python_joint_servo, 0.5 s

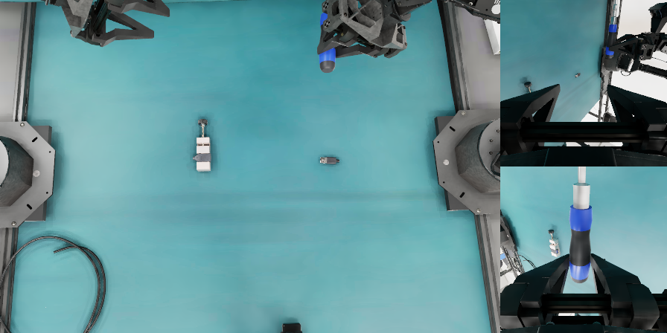R joints -41 -12 38 34 42 30, 171 -145 158, 0 58 -82, -3 -82 -58, 25. L joints 50 -18 38 -63 46 -4, 186 135 234, 0 -84 -55, 0 -55 84, 63. Camera -153 -2 784, 20 -1 -98, -3 -100 0
right.servo_j([-0.720, -0.216, 0.656, 0.589, 0.726, 0.527])
right.gripper.move(0.025)
left.servo_j([0.869, -0.314, 0.667, -1.095, 0.798, -0.064])
left.gripper.move(0.063)

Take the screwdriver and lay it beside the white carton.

right.servo_j([-1.080, -0.286, 0.763, 0.249, 1.016, 0.489])
right.gripper.move(0.000)
left.servo_j([0.869, -0.314, 0.674, -1.087, 0.793, -0.071])
left.gripper.move(0.064)
